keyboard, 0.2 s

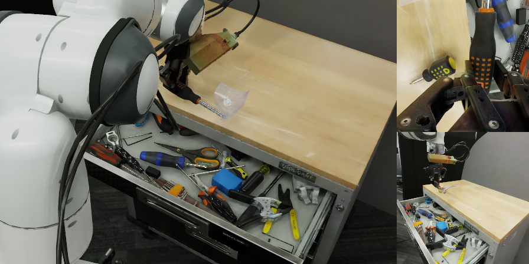R -48 803 871, -8 99 6, -65 -1 -76, 31. Camera 889, 0 74 67, 100 0 0

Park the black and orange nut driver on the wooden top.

> d28 f6 w38 e2 l2 x31
